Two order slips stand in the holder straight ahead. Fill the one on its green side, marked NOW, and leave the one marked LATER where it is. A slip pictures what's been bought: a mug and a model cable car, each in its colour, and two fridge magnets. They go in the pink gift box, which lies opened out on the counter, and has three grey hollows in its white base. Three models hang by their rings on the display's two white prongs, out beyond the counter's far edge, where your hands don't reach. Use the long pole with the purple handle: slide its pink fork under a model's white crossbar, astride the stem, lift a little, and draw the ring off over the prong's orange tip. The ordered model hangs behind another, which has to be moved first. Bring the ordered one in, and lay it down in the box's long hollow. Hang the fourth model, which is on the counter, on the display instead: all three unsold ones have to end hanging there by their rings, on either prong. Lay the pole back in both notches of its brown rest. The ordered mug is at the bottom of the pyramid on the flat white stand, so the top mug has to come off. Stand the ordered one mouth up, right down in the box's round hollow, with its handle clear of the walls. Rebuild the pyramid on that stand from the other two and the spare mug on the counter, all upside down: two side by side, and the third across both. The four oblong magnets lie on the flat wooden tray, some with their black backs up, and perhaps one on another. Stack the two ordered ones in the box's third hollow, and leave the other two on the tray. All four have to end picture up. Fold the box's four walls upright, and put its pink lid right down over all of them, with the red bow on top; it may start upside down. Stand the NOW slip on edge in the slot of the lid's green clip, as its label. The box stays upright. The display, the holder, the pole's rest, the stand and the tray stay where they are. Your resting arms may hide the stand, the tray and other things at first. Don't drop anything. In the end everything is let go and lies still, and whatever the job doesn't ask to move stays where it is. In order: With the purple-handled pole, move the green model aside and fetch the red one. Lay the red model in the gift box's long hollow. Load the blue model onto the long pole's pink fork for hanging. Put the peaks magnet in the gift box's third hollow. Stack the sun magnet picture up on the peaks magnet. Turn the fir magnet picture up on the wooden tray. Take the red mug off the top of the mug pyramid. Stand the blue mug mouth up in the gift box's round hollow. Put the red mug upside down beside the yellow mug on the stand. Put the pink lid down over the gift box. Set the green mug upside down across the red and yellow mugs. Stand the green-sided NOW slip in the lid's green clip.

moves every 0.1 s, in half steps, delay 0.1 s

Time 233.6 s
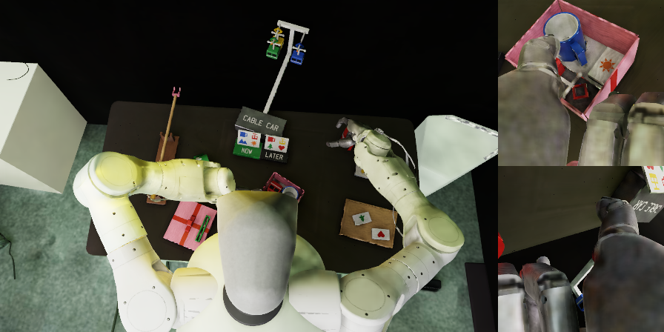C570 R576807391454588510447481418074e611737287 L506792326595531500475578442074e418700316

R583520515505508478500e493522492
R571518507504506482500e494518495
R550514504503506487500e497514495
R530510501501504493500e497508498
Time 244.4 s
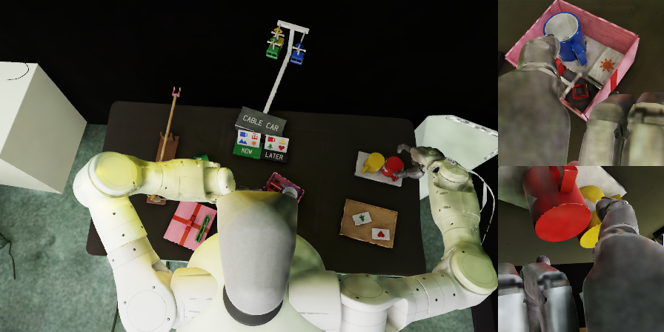C570 R628808364468595507469496405073e623732265 L506792326595531500475578442074e418700316

hold
L502498501e498502499
L506492499504504495500e491506498
L511484499509508492500e482512494
L517476501513510487500e475520490
L518470504518510484500e467526487
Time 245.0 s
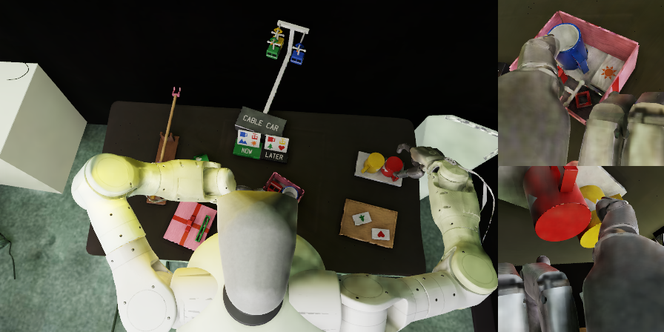C570 R628808364468595507469496405073e623732265 L507789326596526498476582447074e415702315

L518462506525512481500e461530482
L516456515531512481500e456532478
L510450526533510480500e454534471
L501446534538508481500e450534466
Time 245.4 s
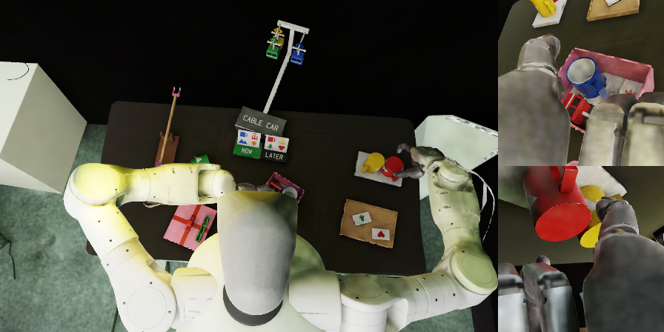C570 R628808364468595507469496405073e623732265 L510781327599514492484593467074e407708311

L493442538544504484500e450532460
L482440545547502486500e451530456
L472438552550500489500e452528451
L462440551549498493500e456522450
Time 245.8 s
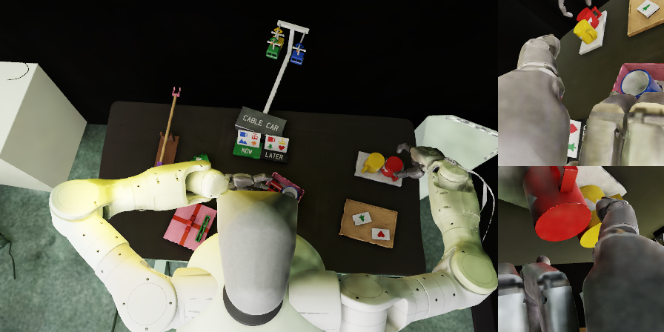C570 R628808364468595507469496405073e623732265 L508769335600505492495600501074e396715302

L456442552550494499500e460518451
L451446548548494500500e463514450
L450450544544494502500e469510452
L449454539542492505500e472508455
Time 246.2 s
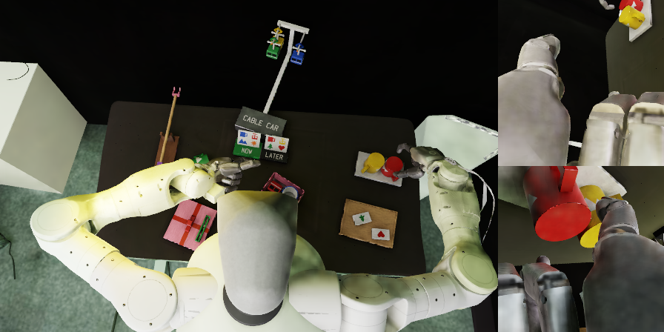C570 R628808364468595507469496405073e623732265 L498758344600506496496593537074e388718292

L454460532535492507500e477504461
L460468525528494507500e484502469
L469476516521496506500e489500476
L481486511512496504500e493500487
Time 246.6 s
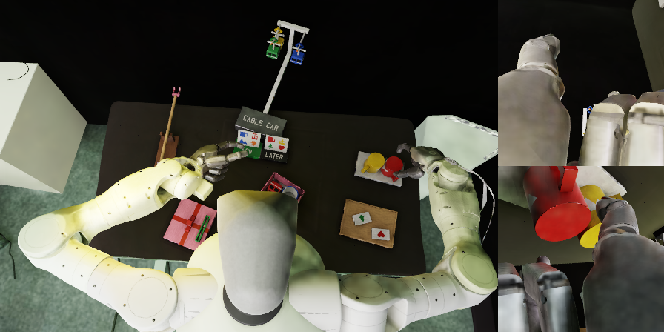C570 R628808364468595507469496405073e623732265 L490751349599511503490580559074e384719285

L493496505e498500496
hold
hold
hold
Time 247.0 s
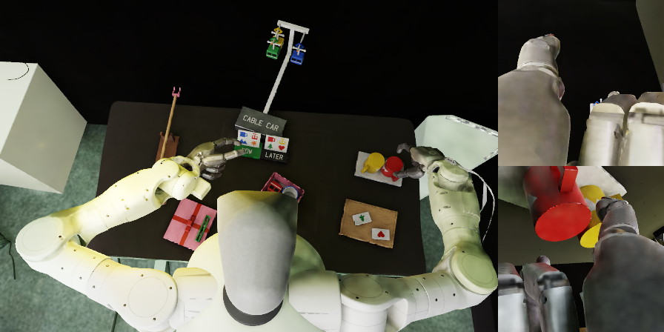C570 R628808364468595507469496405073e623732265 L489750350599512504488578561074e383719283

hold
L498502503503500500500e498502499
L490506510507498501500e498504496
L479510519513496503500e498506493
L470518528519496505500e497510490
L465524531524494509500e496512489
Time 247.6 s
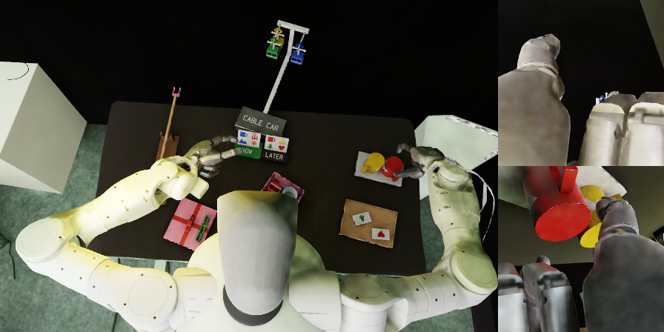C570 R628808364468595507469496405073e623732265 L486752353599513507486573567074e383720282

L458530530528494510500e496514486
L450536527531496512500e494514482
L447544522533500516500e493514479
L446550513535502520500e495514478
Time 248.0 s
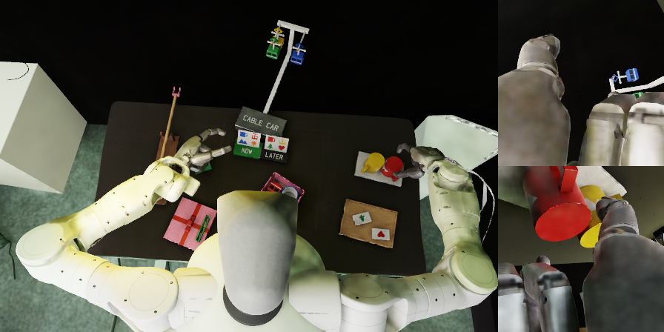C570 R628808364468595507469496405073e623732265 L476760359597519513478554581074e382723279

L446558501535506523500e493514477
L446564488534512525500e493512474
L447572473532516528500e493508474
L451578459528520530500e493506474
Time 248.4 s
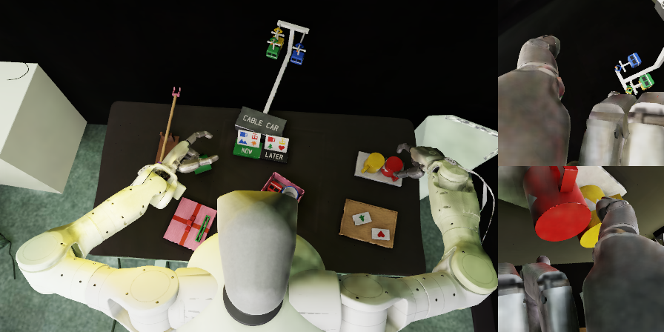C570 R628808364468595507469496405073e623732265 L465774358593533514477526594074e380726274

L454580446525526530500e493504474
L454586433522530530500e494502475
L457586422518534529500e495500478
L459584414512534527500e496498479
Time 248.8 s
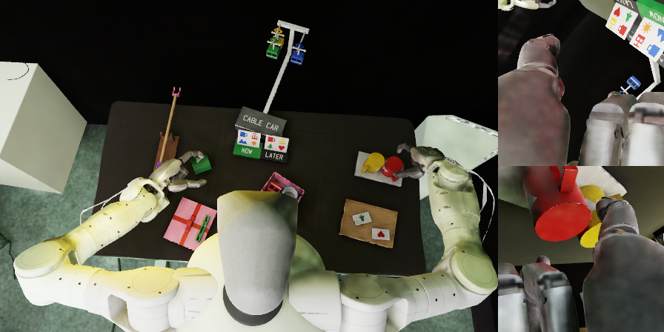C570 R628808364468595507469496405073e623732265 L454792346585552503494504600074e379727268

L457582410507534526500e495496481
L458574411504534524500e495496483
L459566414499532520500e497496485
L462554422496528518500e497496488
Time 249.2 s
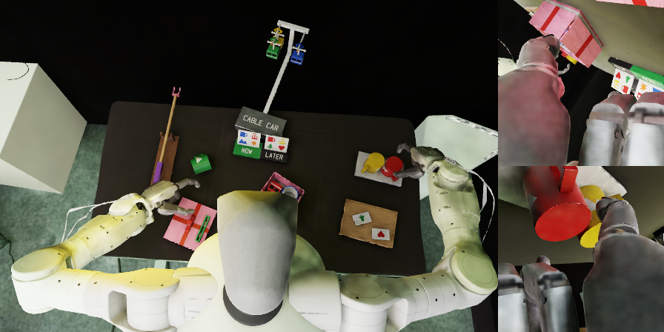C570 R628808364468595507469496405073e623732265 L444808328573567485520500598074e378726265

L468542434497524513500e497496490
L474530452498518509500e499496494
L484518472498510506500e500498497
L493506489e500498497
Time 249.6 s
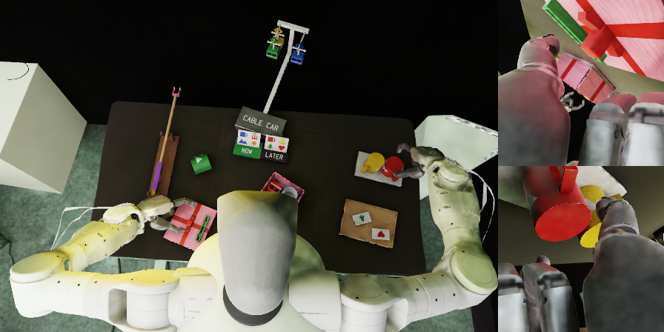C570 R628808364468595507469496405073e623732265 L437816316563573473535504593074e378726263

hold
hold
hold
hold
L503502500500498500460
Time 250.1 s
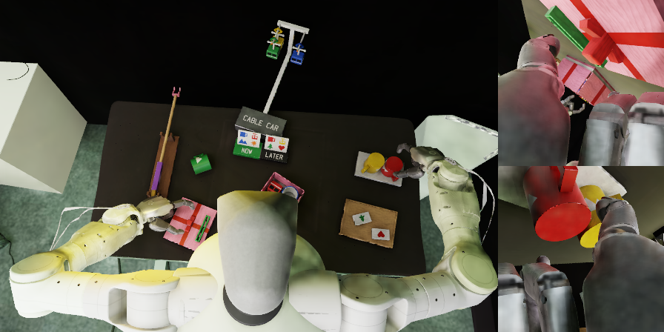C570 R628808364468595507469496405073e623732265 L437816316562573472536505593074e378725263

L504504501498496499460
L506504499498498499486
L506506499
L504506498
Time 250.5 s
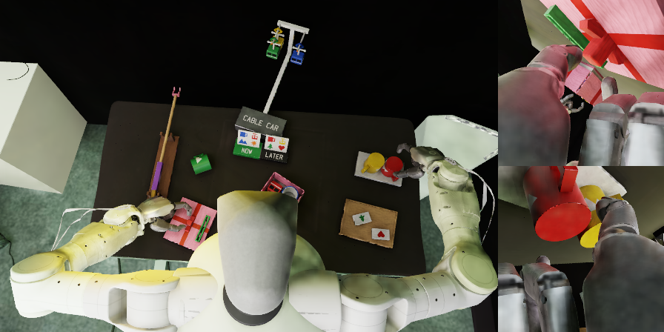C570 R628808364468595507469496405073e623732265 L438817315563573473535505594033e378726263

L504506498
L504506498
L504506498
L504506498
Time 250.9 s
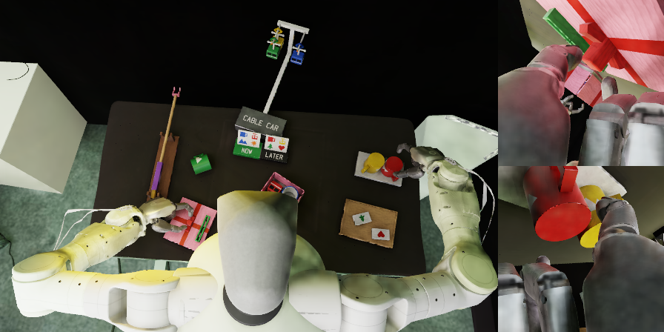C570 R628808364468595507469496405073e623732265 L439818315563572472535505594033e378727263

L506506499
L506506499
L504506498
L504506498
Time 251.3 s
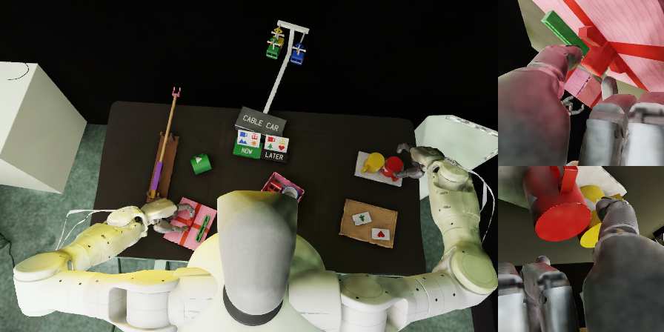C570 R628808364468595507469496405073e623732265 L440819315563572472535505594033e378728263

L503504500
hold
hold
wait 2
L500500500500500500466
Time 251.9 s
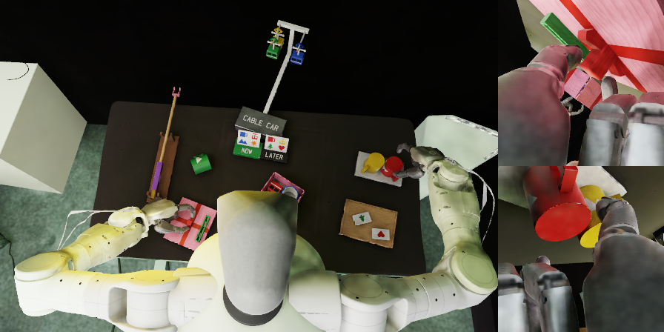C570 R628808364468595507469496405073e623732265 L440819314563573472535505594033e378728263

L500500500500500500466
L500500500500500500487
L500500500500500500487
L500500500500500500487
L500490500
L500478500
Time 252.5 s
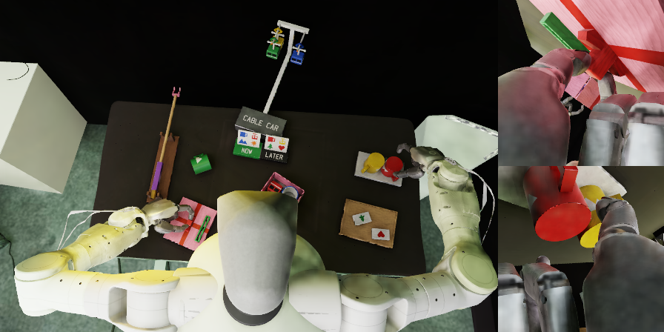C570 R628808364468595507469496405073e623732265 L440819314563573472535505594016e378728263

L500474500
L500474500
L499484502
L499494502
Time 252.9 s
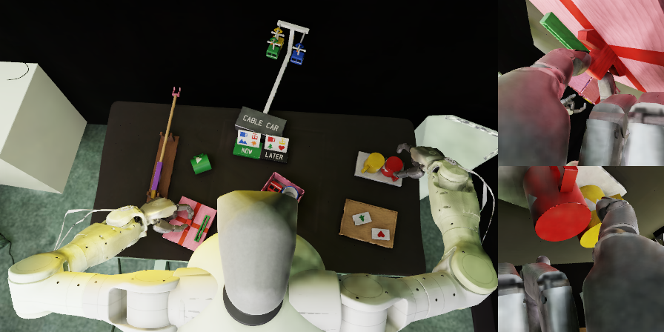C570 R628808364468595507469496405073e623732265 L440815314563573472535505594016e377725262

hold
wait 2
L513496510e502506504
L539490531495500496490e506524512
L575480554493502492490e514544524
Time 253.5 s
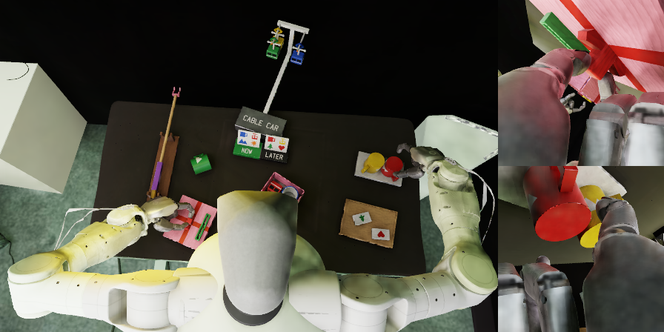C570 R628808364468595507469496405073e623732265 L442814316563572472535506594016e378726263

L606466569493504492490e521558537
L622450574493508492490e531564548
L626436569495512493490e537564553
L619430559495512496490e542558554
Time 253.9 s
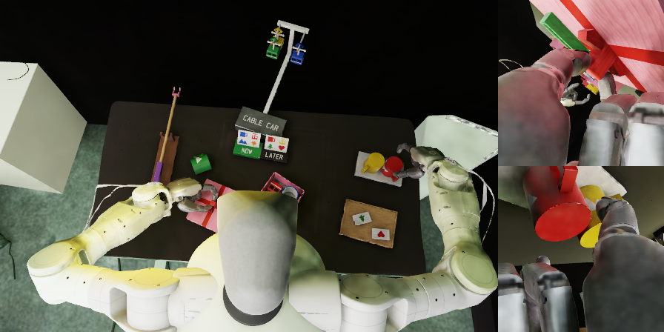C570 R628808364468595507469496405073e623732265 L464805331565567465539509592016e383737271

L605430542497512498490e543546549
L579440529498512499490e536532541
L548462517500508500490e523518526
L518484506e508508509
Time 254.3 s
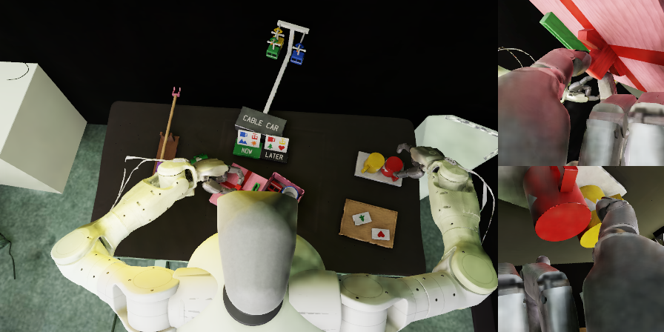C570 R628808364468595507469496405073e623732265 L483793339563566458547511588016e390746280

L503496500
hold
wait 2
L518504499e509510507
L564514497500504503490e536532526
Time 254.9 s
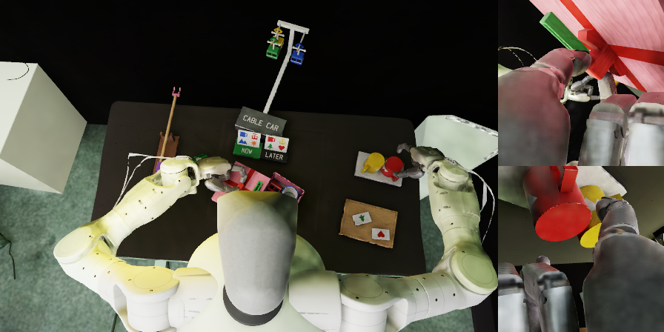C570 R628808364468595507469496405073e623732265 L485792340562566458547511587016e393748282

L613520493500510503490e568552543
L639516485503514502490e585556550
L631508479505512504490e585546544
L591500482503508502490e557528528
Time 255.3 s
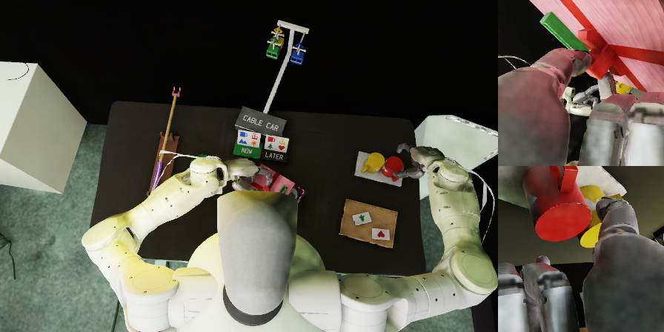C570 R628808364468595507469496405073e623732265 L508795338557569455553511584016e405756289

L537498491e524510511
L506500499
hold
hold
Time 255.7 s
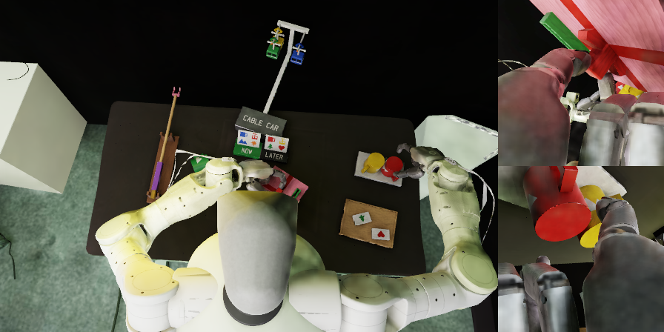C570 R628808364468595507469496405073e623732265 L516795337556569454555511583016e411759292

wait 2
L500506500
L500514500
L502516501498498499490
L502516501
L500512500
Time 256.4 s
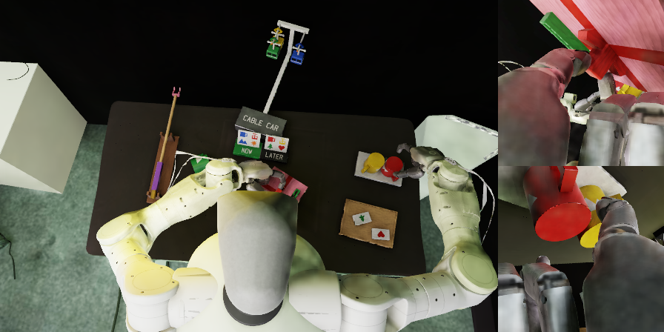C570 R628808364468595507469496405073e623732265 L516798337556569454554511583016e411760292

L501510498
L500510497
L500506497500498497490
L501504496
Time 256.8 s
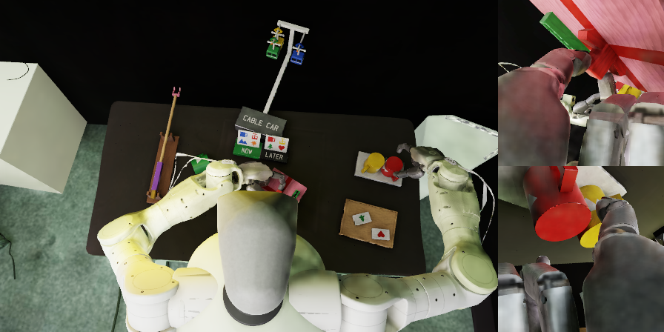C570 R628808364468595507469496405073e623732265 L516800337557569454554511584016e412760292

L502502491502500501490
L502502491
L502502494
L501504496503500500490
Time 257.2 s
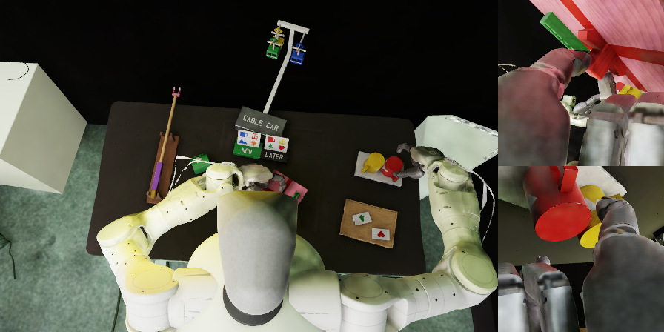C570 R628808364468595507469496405073e623732265 L516801335557569455554510584016e411761291

L501506496506500499490
L501506496507500501490
L501506496507500501490
L500506497507500501490
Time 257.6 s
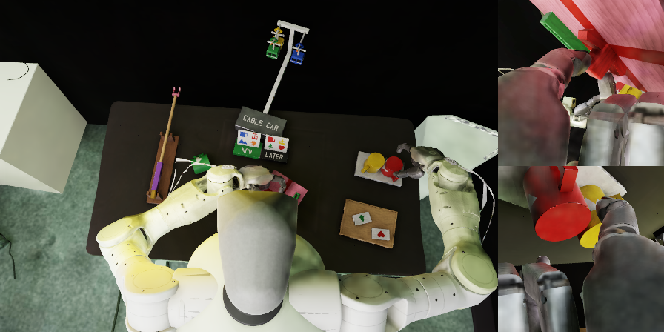C570 R628808364468595507469496405073e623732265 L516802334557571458553507584016e411761290

L500508497
L500508500
L500508500
L500506500
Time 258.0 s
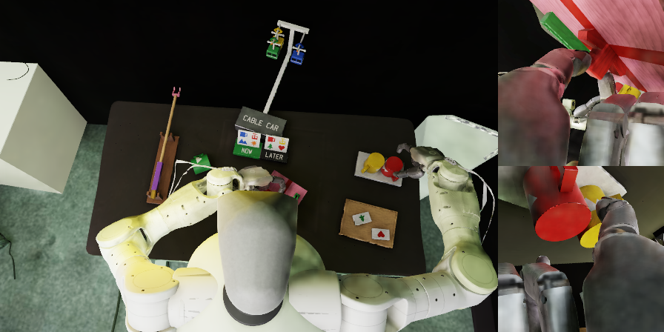C570 R628808364468595507469496405073e623732265 L516803334556572460553505584016e411761290

L500506500503500500490
L500504500
hold
hold
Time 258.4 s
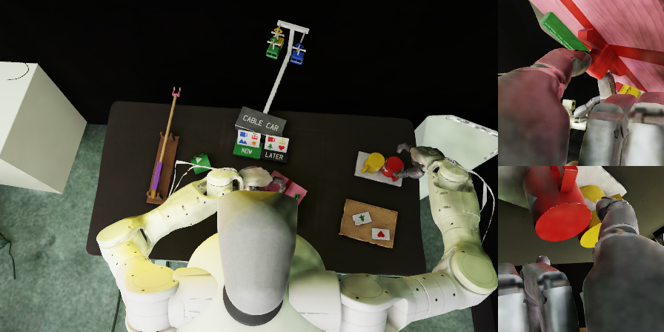C570 R628808364468595507469496405073e623732265 L516804334557572461554504584016e411761289

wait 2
L500502500500500500521
L500502500500500500521
L500502500499500502515
hold
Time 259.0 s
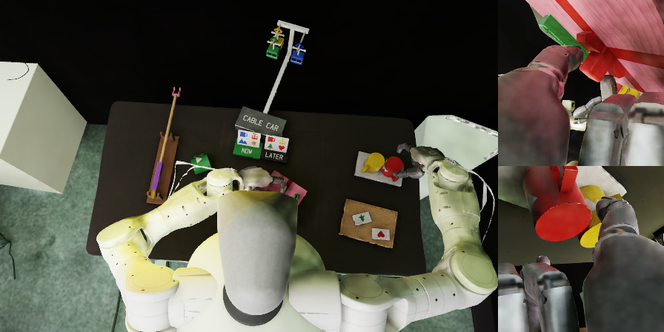C570 R628808364468595507469496405073e623732265 L516805334556573461553504584031e411761289

hold
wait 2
L500490500
L500482500
L500480500
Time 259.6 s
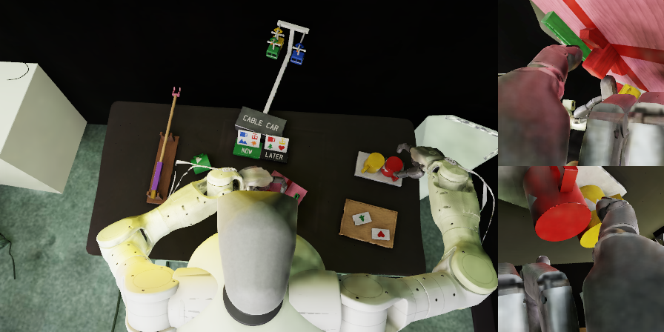C570 R628808364468595507469496405073e623732265 L516803334556573460554504584031e411761290

L500480500
L500480500
L499482502
L499490502
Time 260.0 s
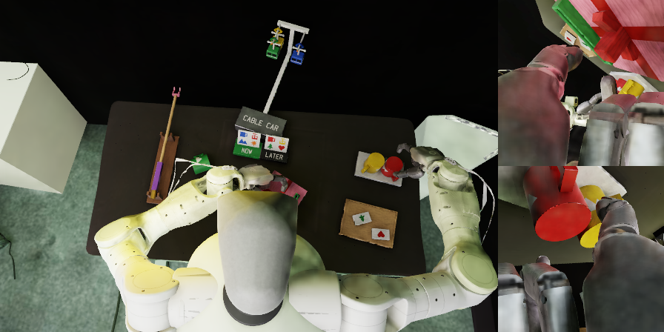C570 R628808364468595507469496405073e623732265 L516799334556573461554504584031e410760290

hold
hold
hold
L498500506502498501500e500502497
L490500525506490505500e503510490
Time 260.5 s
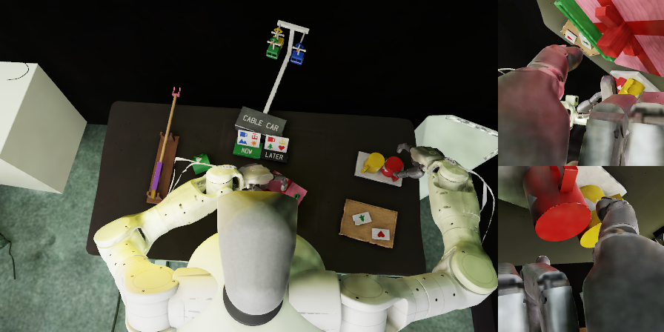C570 R628808364468595507469496405073e623732265 L516798335556573461553504585031e410761290

L477504548508482512500e509522479
L460508570512472517500e514530470
L436512587513462523500e515534461
L404518595510454526500e518536455
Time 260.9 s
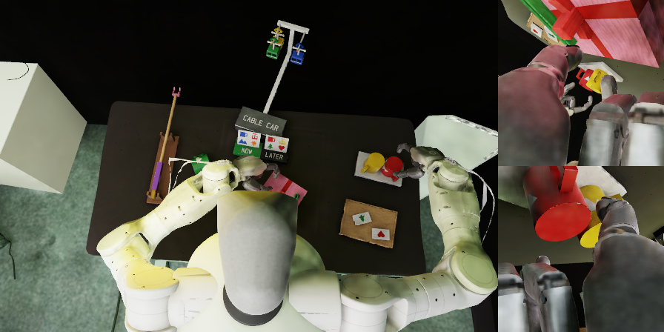C570 R628808364468595507469496405073e623732265 L509799346554581476537502593031e412765285

L373528593506446531500e518536448
L344536581504442534500e519534444
L328540560500442536500e518530442
L323542533494444533500e517524447
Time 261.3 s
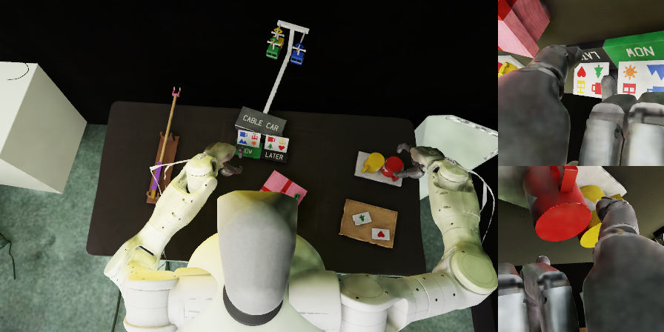C570 R628808364468595507469496405073e623732265 L481804363537593500497502600032e415772274

L338538512492452529500e514518453
L372530498494464523500e510512465
L424518493496478515500e505508478
L472506496498492506500e503502492
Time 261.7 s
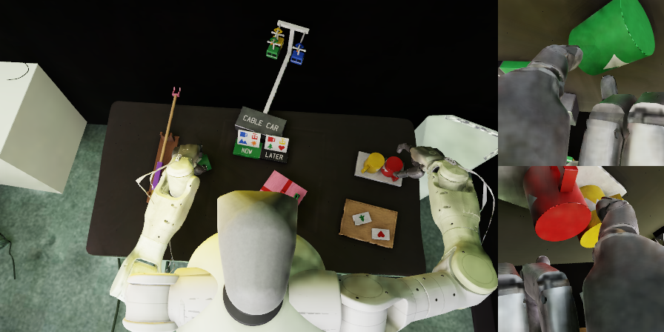C570 R628808364468595507469496405073e623732265 L452810365517599504465502594032e418776265

L496502499
hold
hold
hold
L500502500501498498540
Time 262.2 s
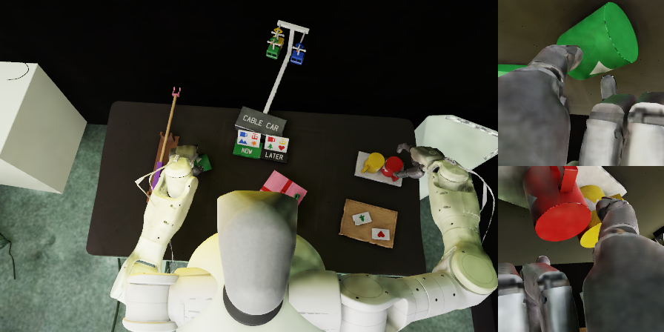C570 R628808364468595507469496405073e623732265 L450811365515599504463502593032e418776264

L500504500500496497540
L503510500498496499523
L503514500500498500507e486494504
L502514501e481490505
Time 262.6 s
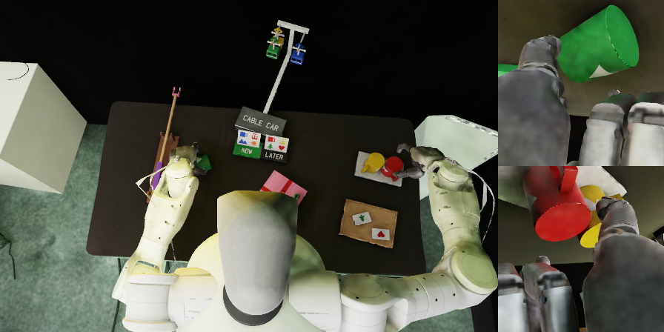C570 R628808364468595507469496405073e623732265 L451812365516599504461503592072e419776264

L499512502
L503510500
L502510501
L502508501
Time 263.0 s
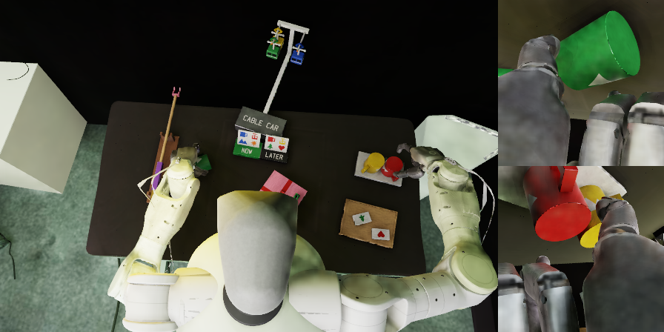C570 R628808364468595507469496405073e623732265 L451815365516599504461502592074e417775265

L502506501
L503506500
L503508500
L502508501
